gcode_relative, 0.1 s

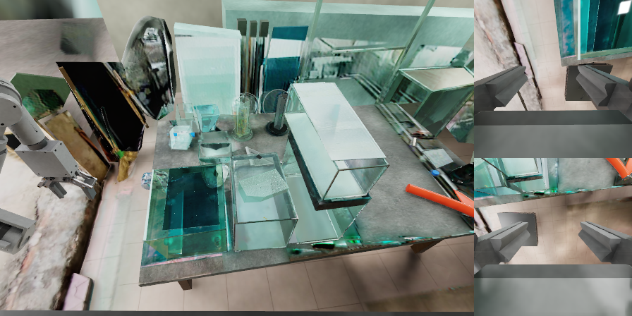R 386 -549 727, -1 -3 -100, 3 -100 3, 74. L 489 478 480, -4 2 -100, 0 -100 -2, 74. Base. Camera 104 -1 1062, 68 0 -73, 0 -100 1

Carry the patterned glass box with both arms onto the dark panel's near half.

M100 (base) 4.4 2.4 -0.3
